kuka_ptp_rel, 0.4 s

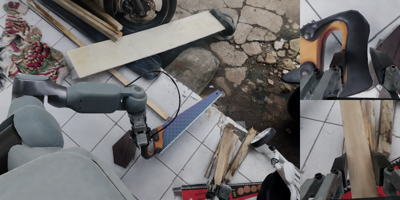R joints -86 59 14 100 16 -23 -8, 363 -181 105, 60 32 -73, 47 -88 0, 33. L joints 57 -45 13 -93 23 -7 69, 217 141 84, -25 -43 -87, -87 50 1, 34. Camera 134 0 1188, 22 25 -94, 75 -66 0

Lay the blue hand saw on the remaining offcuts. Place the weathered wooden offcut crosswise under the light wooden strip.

R: PTP_REL {A1 -2.41, A2 0.35, A3 1.23, A4 3.76, A5 0.68, A6 -0.70, A7 1.96}
R: GRIP(0.2)
L: PTP_REL {A1 -0.22, A2 -2.04, A3 0.18, A4 -0.16, A5 0.27, A6 2.86, A7 -0.46}
L: GRIP(0.0)
